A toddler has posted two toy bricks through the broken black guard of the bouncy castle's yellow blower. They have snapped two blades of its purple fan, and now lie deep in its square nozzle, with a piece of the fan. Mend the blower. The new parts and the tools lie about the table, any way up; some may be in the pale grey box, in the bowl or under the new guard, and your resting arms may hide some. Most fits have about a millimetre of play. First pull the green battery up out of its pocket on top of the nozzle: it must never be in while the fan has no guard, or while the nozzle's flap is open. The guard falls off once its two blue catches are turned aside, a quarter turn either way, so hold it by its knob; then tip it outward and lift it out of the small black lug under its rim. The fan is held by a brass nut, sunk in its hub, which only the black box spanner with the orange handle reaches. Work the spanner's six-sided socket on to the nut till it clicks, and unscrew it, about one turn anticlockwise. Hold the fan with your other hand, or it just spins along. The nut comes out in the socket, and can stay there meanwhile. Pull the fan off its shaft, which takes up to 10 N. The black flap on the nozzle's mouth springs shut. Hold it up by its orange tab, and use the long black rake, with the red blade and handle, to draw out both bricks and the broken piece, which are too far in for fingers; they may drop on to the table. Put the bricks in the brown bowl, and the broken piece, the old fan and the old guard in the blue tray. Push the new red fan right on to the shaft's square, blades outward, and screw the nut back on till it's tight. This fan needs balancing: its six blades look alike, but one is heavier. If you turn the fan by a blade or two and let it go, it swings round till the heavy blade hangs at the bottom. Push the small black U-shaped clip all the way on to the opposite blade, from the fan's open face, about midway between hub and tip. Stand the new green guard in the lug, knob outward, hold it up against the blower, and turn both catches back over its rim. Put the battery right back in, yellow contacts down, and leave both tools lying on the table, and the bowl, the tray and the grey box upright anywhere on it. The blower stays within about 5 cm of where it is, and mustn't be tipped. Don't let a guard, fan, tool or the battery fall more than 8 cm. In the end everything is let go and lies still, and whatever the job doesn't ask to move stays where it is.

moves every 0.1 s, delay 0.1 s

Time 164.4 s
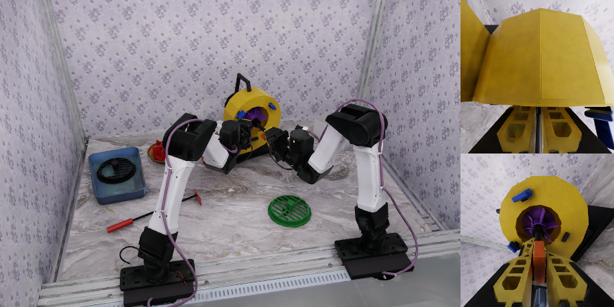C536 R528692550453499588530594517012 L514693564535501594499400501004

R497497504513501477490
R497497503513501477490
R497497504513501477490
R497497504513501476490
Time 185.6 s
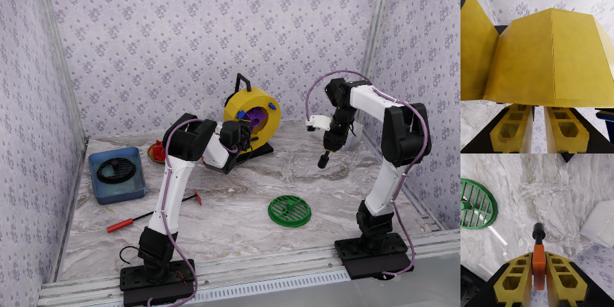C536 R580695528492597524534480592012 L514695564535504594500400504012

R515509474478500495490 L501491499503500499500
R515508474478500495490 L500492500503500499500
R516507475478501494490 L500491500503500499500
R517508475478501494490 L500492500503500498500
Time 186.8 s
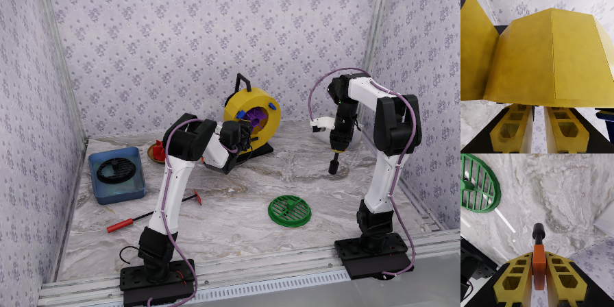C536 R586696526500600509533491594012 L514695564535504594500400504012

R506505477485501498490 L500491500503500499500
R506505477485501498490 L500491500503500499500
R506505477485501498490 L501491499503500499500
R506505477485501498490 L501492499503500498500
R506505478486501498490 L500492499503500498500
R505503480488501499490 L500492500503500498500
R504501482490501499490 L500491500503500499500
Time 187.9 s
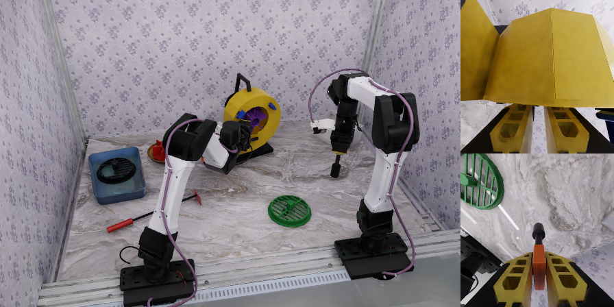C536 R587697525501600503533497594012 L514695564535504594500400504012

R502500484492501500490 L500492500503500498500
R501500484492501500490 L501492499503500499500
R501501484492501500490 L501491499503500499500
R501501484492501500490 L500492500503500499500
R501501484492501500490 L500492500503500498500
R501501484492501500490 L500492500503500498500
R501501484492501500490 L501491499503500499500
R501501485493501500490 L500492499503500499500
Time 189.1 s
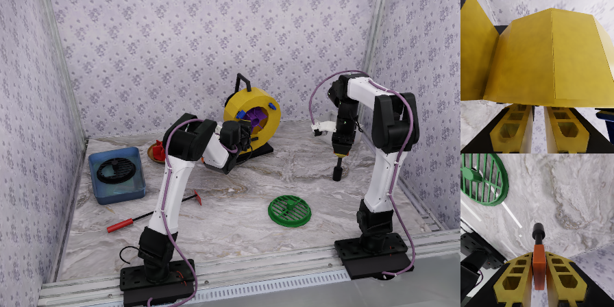C536 R587699521502600496533503594012 L514695564535504594500400504012

R499522499 L501492499503500499500
R499523500 L500492500503500499500
R498518501 L500492500503500498500
R498516502 L500491500503500498500
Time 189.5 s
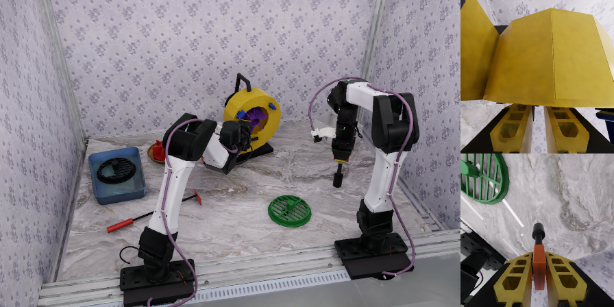C536 R588703520502600495533504594012 L514695564535504594500400504012

R498516502 L501492499503500499500
R498517501 L500492500503500499500
R498517500 L500492500503500499500
R498517500 L500492500503500498500
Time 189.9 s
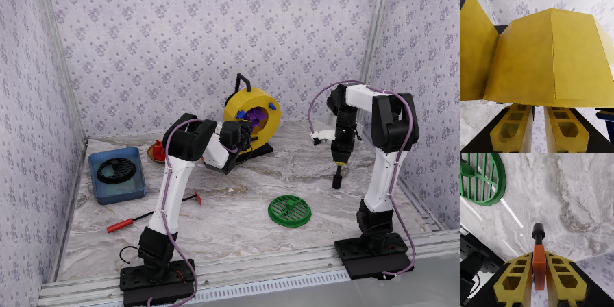C536 R588706521502600496533503594012 L514695564535504594500400504012

R499516499 L501492499503500498500
R498513499 L501492499503500499500
R498510499 L500492500503500499500
R498509499 L500491500503500499500
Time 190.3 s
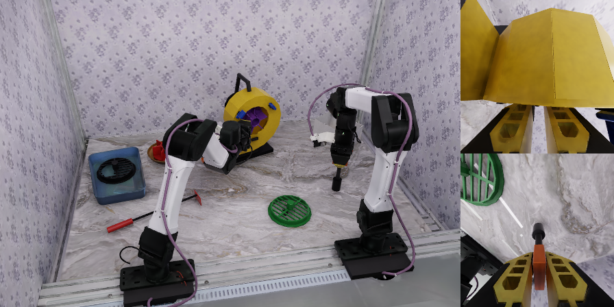C536 R587708521502600496533503594012 L514695564535504594500400504012

R499509499 L500492500503500498500
R499509498 L500492499503500498500
R499509498 L500492500503500499500
R499509498 L501492499503500499500
R499509498 L501492499503500499500
R499509498 L500492499503500498500
R499509498 L500492500503500498500
R499507498 L500491500503500499500
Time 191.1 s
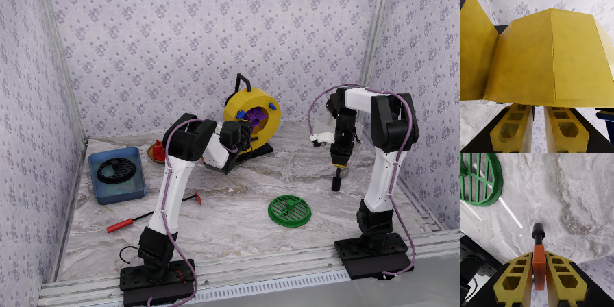C536 R588709521502600496533503594012 L514695564535504594500400504012

R498504499 L500492500503500499500
R498501500 L500492500503500499500
L500492499503500498500
L501492499503500498500
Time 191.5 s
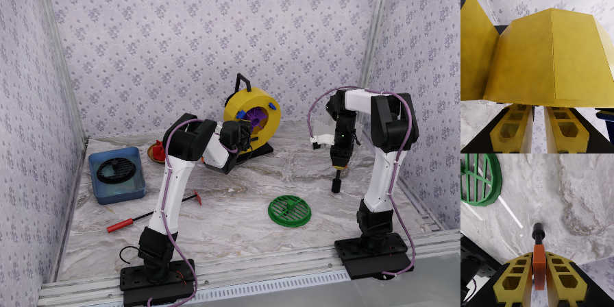C536 R588710521502600496533503594012 L514695564535504594500400504012

L501492499503500499500
L500492500503500499500
L500492500503500499500
L500492500503500498500
L501491499503500498500
L500492500503500499500
L500492500503500499500
L500492500503500499500
L501492499503500498500
L501491499503500498500
R500502500 L500492500503500499500
R500504500 L500492500503500499500
R500503500 L500492500503500499500
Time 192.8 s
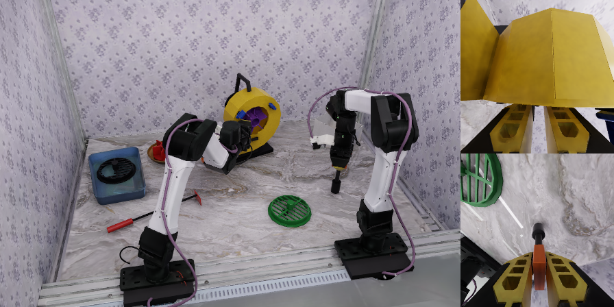C536 R587711520502600495533504594012 L514695564535504594500400504012

L501492499503500498500
L500492500503500498500
L500492500503500499500
L500492500503500499500
L501492499503500499500
L501492499503500498500
L500492500503500498500
L499492500503500499500
L500492500503500499500
L501492499503500499500
L501492499503500498500
L500491500503500498500
L500492500503500499500
L500491500503500499500
L501492499503500499500
L500492499503500498500
L500492500503500499500
L500492500503500499500
L501492499503500499500
L501492499503500498500
L500492500503500498500
L499492500503500499500
L500492500503500499500
L501492499503500499500
R500502501 L501492499503500498500
R500504501 L500492500503500498500
R500504500 L500492500503500499500
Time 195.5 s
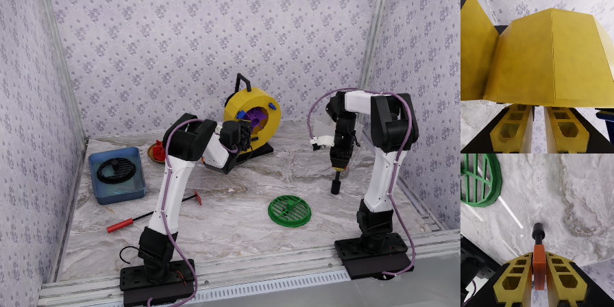C536 R587711521502600496534503594013 L514695564535504594500400504012

R500504499 L500492500503500499500
R501504498 L500492499503500499500
R501504498 L500492499503500498500
R501503498 L501492499503500498500
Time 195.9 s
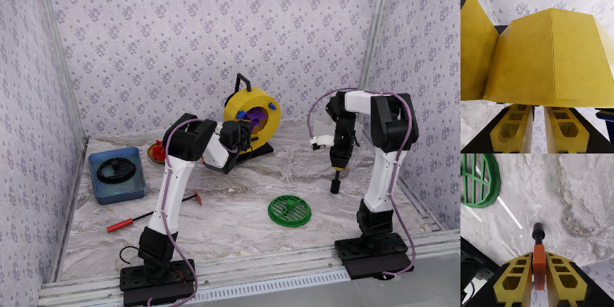C536 R587711521501600496534503594013 L514695564535504594500400504012

R500503497 L500492500503500499500
R500503497 L500492500503500499500
R500503497 L500492500503500499500
R501503497 L501492499503500498500
R501503497 L501492499503500498500
R501503498 L500491500503500499500
R500503498 L500492500503500499500
R500503498 L500492500503500499500
R500503498 L501492499503500498500
R501503498 L500491500503500498500
R501503498 L500492500503500499500
R501503498 L500492500503500499500
R500502498 L501492499503500499500
R500502498 L500492499503500498500
R500502498 L500492500503500498500
R501502498 L500491500503500499500
R501502498 L500491500503500499500
R501502498 L501492499503500499500
R500502498 L501492499503500499500
R500502498 L501491499503500498500
R500502498499500500538 L500492500503500498500
R501502498499500500538 L499492500503500499500
R501502498500500500527 L500492500503500499500
L500492499503500499500
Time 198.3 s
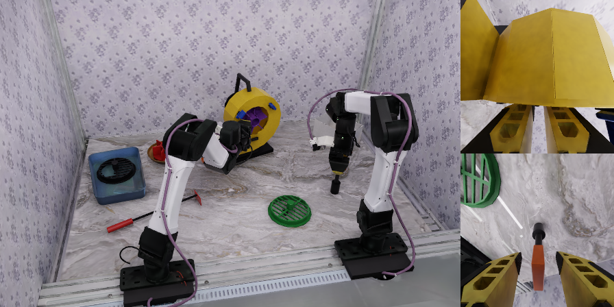C536 R587712521501600496534503594049 L514695564535504594500400504012

L501492499503500499500
L500492500503500498500
L500491500503500498500
R499487501 L500492500503500499500
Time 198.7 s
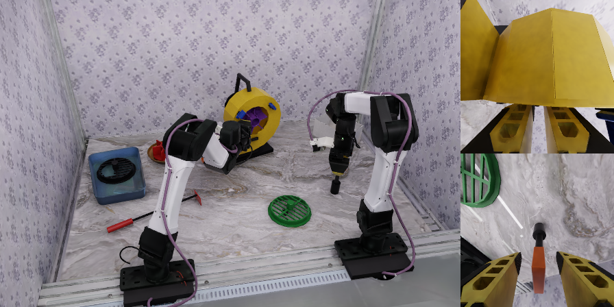C536 R587712521502600496534503594049 L514695564534504594500400504012

R499475501 L501492499503500499500
R498462502500501501500 L501492499503500499500
R498453501500502502500 L500491500503500498500
R493460499499508507500 L500492500503500498500
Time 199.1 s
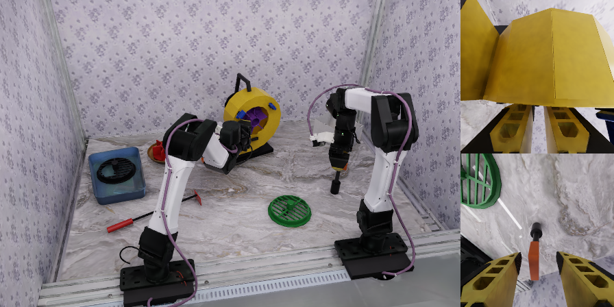C536 R586705524500600500534500594049 L514695564535504594500400504012

R488470496497513513500 L500492500503500499500
R484480496496518517500 L501492499503500499500
R482483500497520520500 L500492499503500499500
R479485503499521521500 L500492500503500499500
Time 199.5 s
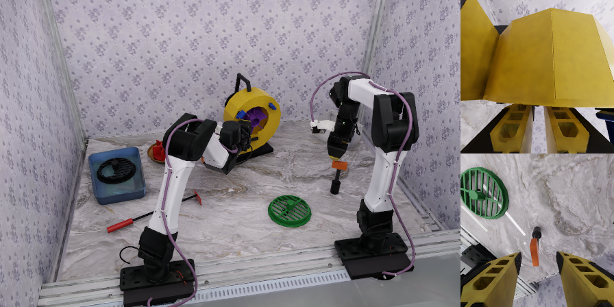C536 R583700524488599499546507589049 L514695564534504594500400504012

R477485506500522522500 L500492500503500499500
R477484510502522522506 L500492499503500498500
R476484512503522522506 L501492499503500498500
R477485513504522523506 L500492500503500499500
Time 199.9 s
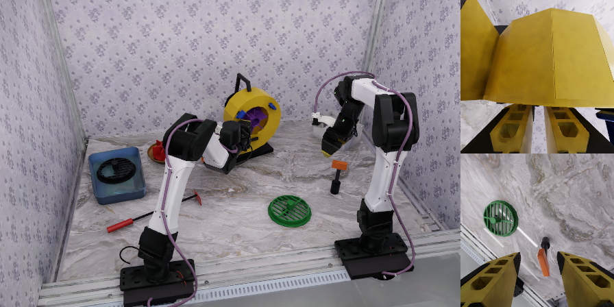C536 R577698526469595501561519577054 L514695564534504594500400504012

R477485513504522523500 L500492500503500499500
R477484515505522523500 L500492500503500499500
R476483517505522523500 L501492499503500498500
R476482519506522523500 L501492499503500499500
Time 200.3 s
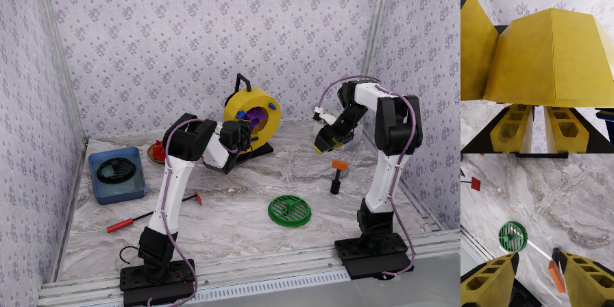C536 R571697527453588509571531563057 L514695564535504594500400504012

R477481520506523524500 L500492500503500499500
R477480521507523524506 L500492500503500499500
R477479522507522524506 L500492500503500498500
R476477523508522524505 L500492499503500499500
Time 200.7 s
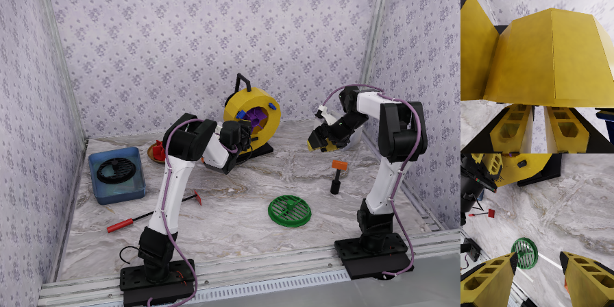C536 R566697529441578522577545545063 L514695564534504594500400504012

R476476524508521524500 L500492500503500499500
R475474524509521524500 L501492499503500499500
R475472526510521524500 L501492499503500498500
R476470526510521524505 L500492499503500498500
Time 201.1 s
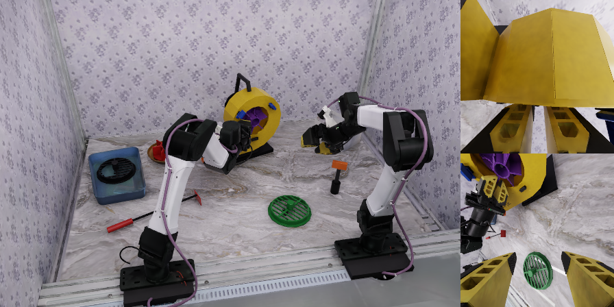C536 R560697532434566536575560528064 L514695564534504594500400504012

R477468527511522523505 L499491500503500499500
R480467529511523523500 L500492500503500499500
R482466530512524522500 L501492499503500499500
R484464531513525523500 L501492499503500498500
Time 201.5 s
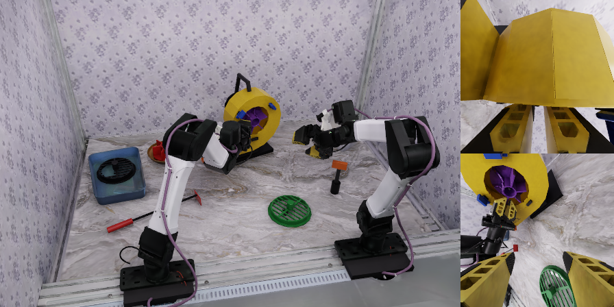C536 R553696534431554549567573514069 L514695564534504594500400504012

R485463530513526523500 L500492500503500499500
R486460530514527524506 L500492500503500499500
R487459530514528524506 L500492500503500499500
R487460530513528525500 L501491499503500498500
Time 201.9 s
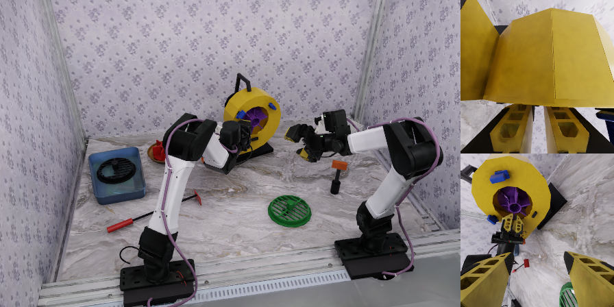C536 R547694538435541564555583503074 L514695564534504594500400504012

R487465530512528525500 L500492500503500498500
R486471528510527526500 L500492500503500499500
R485473527510526528500 L500492500503500499500
R481479524510522530500 L501492499503500499500
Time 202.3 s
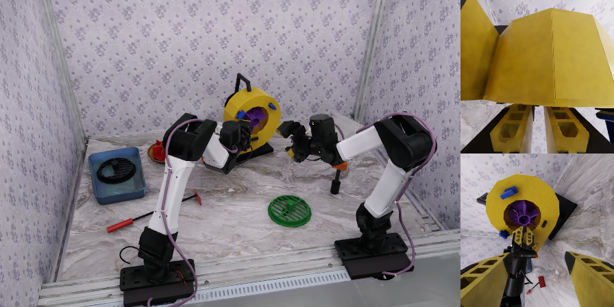C536 R539694542443529577539592494074 L514695564535504594500400504012

R479482522510518530500 L500492499503500499500
R482481519510514527500 L500492500503500499500
R487474521511511522500 L500492500503500499500
R491465524512509519500 L500492500503500499500
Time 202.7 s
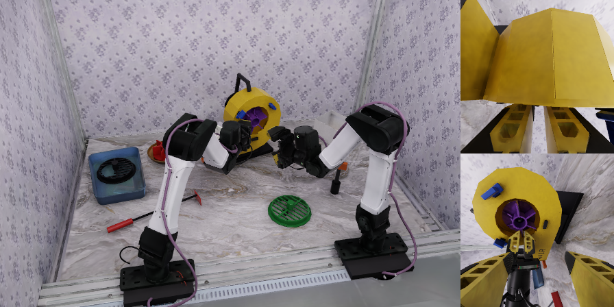C536 R531700545448521583523597489074 L514695564534504594500400504012

R491462526512507516500 L500492500503500499500
R489463525512506513500 L500492500503500499500
R491467521511505511500 L501492499503500499500
R493472519510505509500 L501492499503500499500
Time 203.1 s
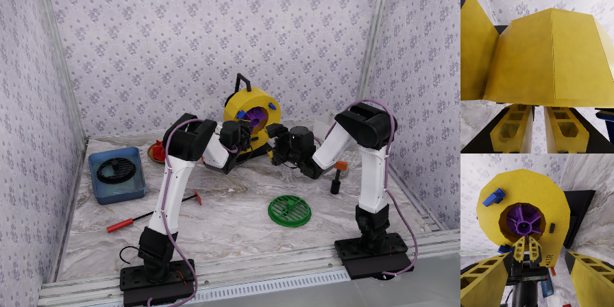C536 R529698550450514585514599492074 L514695564535503594500400504012

R493474517509504509500 L500493500
R493474517509504508500 L499494500
R493474517509504508500 L499495500
R494475515508504508500 L500495500
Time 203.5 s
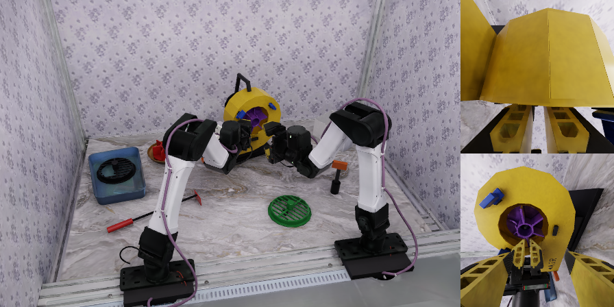C536 R527698552450513586512599493074 L514694564535503594500400503012

R496475513508504507500 L500495500
R497476510508503507500 L500495500
R498476509508503506500 L500495500
R498476509508503506500 L500495500
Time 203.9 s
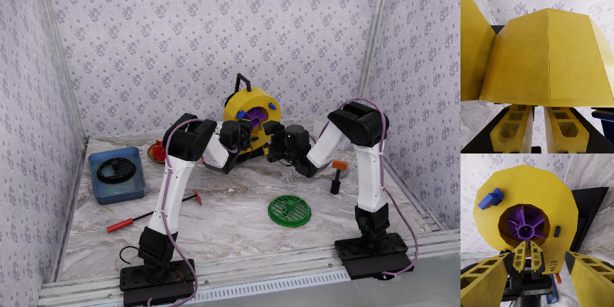C536 R527697553450512586511599493074 L514694564535502594500400503012

R498476509508503506500 L500495500
R498476509508503506500 L500496500
R498476509508503506500 L500497500
R498477509508503506500 L499497500
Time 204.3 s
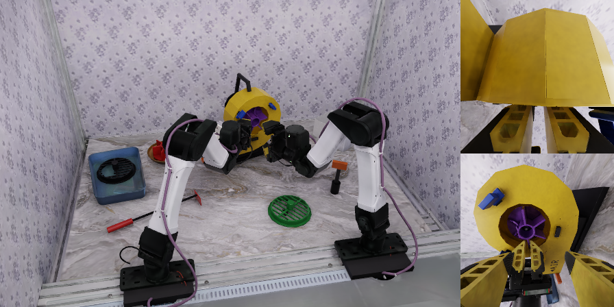C536 R527697553450512586511599493074 L514694564535502594499400502012

R498477509508503506500 L499498500
R498479508507503505500 L499498500
R499482506506503504500 L500498500
R499483506505502504500
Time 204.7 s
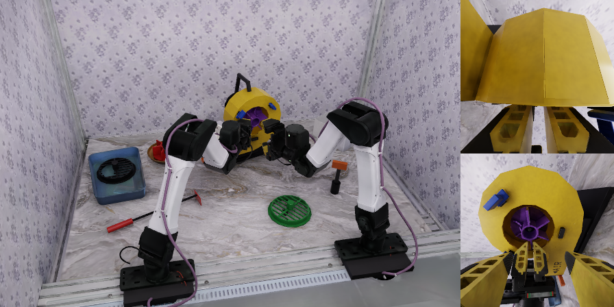C536 R526696554451509587509599495074 L514694564535501594499400502012

R499484505505502504500
R498484505505502504500
R498484505505502504500
R498484505505502504500
R498483505505502504500
R498484505505502504500
R498485504505501503500
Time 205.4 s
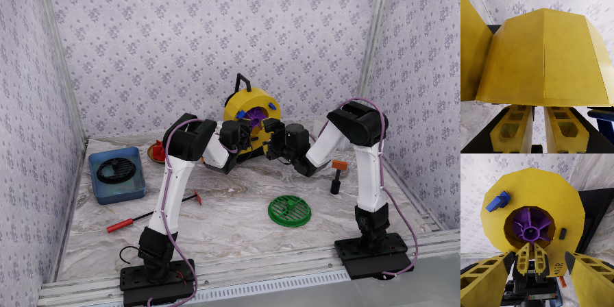C536 R526695555452508587509600496074 L514694564535501594499400502012

R499489503504501503500
R499490503504501502500
R499490503504501502500
R499491503503501502500
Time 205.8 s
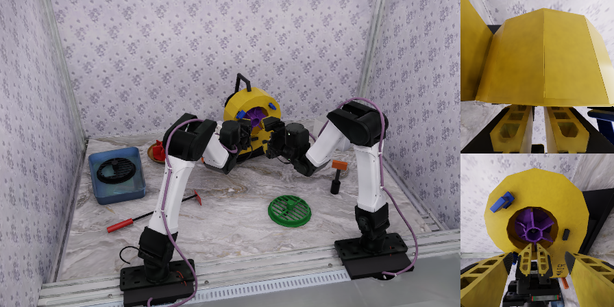C536 R526694555452507587508600497074 L514694564535501594499400502012

R499491503503501502500
R499491503503501502500
R499491503503501502500
R499491503503501502500
R499492502503501502500
R499495501
R499498501
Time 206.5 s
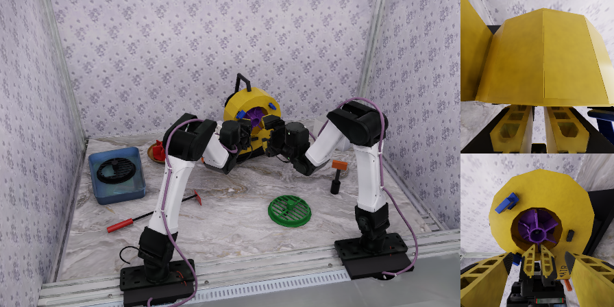C536 R526692556453504588506600499074 L514694564535501594500400502012

R496499506
R494499511
R493499514502501501500
R494501513
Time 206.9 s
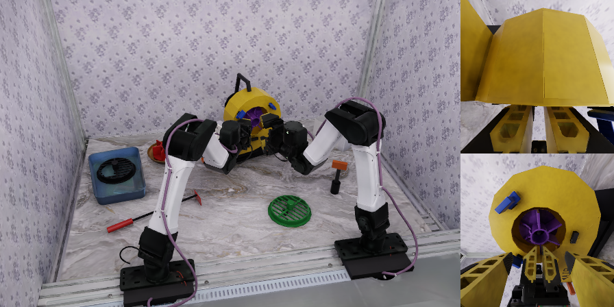C536 R524691558453502588505600500074 L514694564535501594500400502012

R495503510
R498501507
R498500507
R498501507
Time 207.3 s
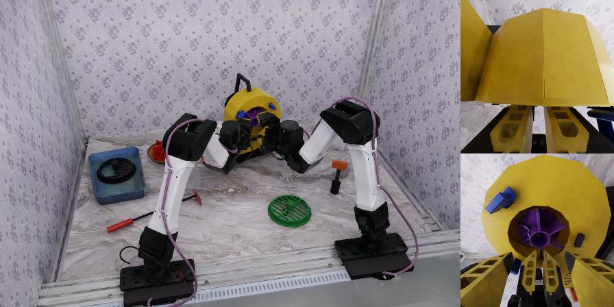C536 R522692560453502588504600501074 L514694564535501594500400502012

R497502508
R498503509
R499503507
R501505505
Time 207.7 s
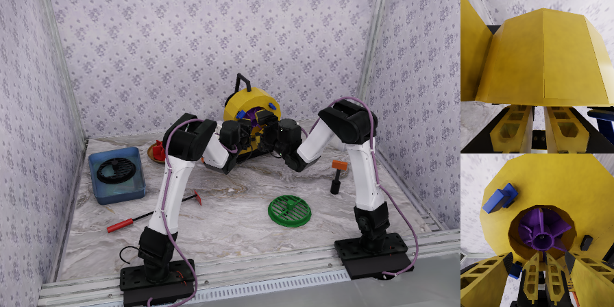C536 R520690562453500588503600502074 L514694564535501594500400502012

R502506503
R503507503
R503507503
R502507503
R503506503
R503506503
R503506503
R503506503
R503506503
R503506503
R502506502
R502505502
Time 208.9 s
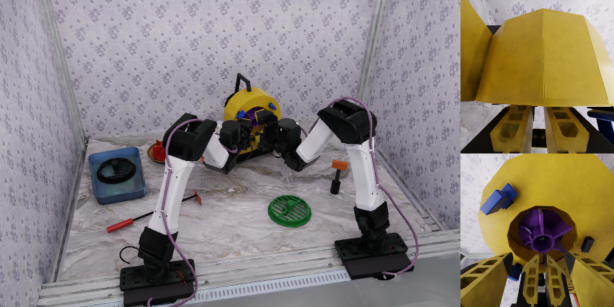C536 R521691563453500588503600502074 L514694564534501594500400502012

R501504501
R500504501
R500504501
R500504500
R500504500
R500504500
R500504500
R500504500
R500504500
R500504500
R500504500
R500503500
R499503504500501499500
R498503508
R498503507
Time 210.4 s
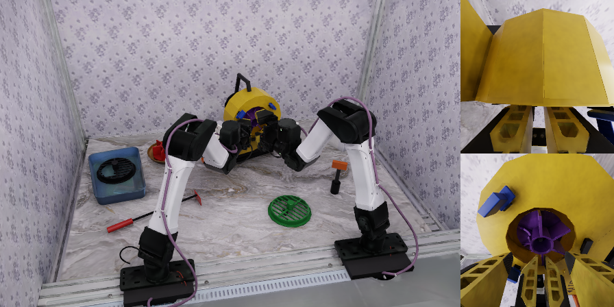C536 R520691564453500588504600502074 L514694564534501594500400502012

R499502507501501500500
R499501507
R498501508
R499499508
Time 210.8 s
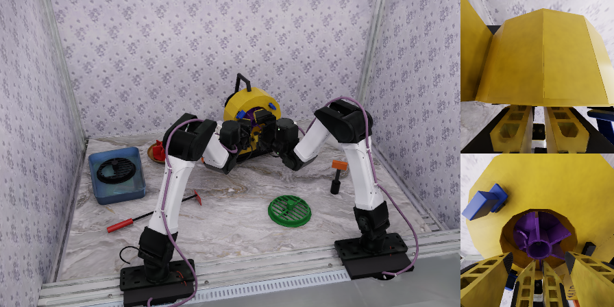C536 R519692566454500589503600502074 L514694564534501594500400502012

R498498508
R498499508501501500500
R499501505
R500503502
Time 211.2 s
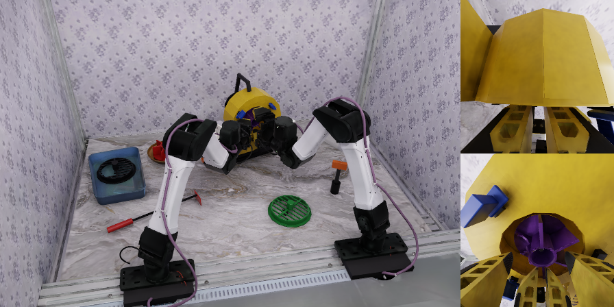C536 R519691569454498589502600503074 L514694564534501594500400502012

R501503500
R501502500
R501502500
R501502500
R501502500
R501502500
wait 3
R500501500500500500460 L500500500500500499488
R500501500500500500460 L500499500500500499488
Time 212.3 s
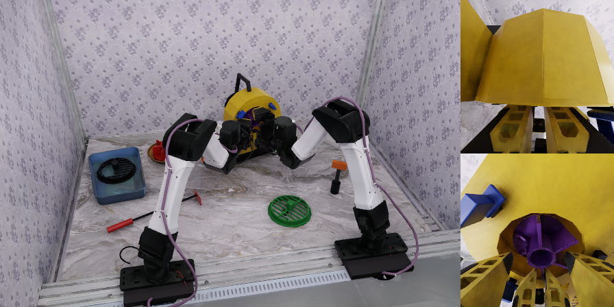C536 R519692569455499589503600503056 L514693564534501594499400501004

R500501500500500500460
R500499500500500500460 L500502500
R500499500500500500460
R500499500500500500460
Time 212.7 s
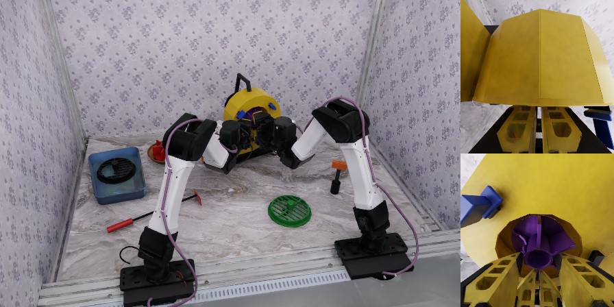C536 R519692569455499589503600502045 L514693564534501594499400501004

R502499496 L502502496
R503499493 L504502493
R505499489 L504502490
R506499486 L505502488
R508499484 L506502485
R508499482 L506502484
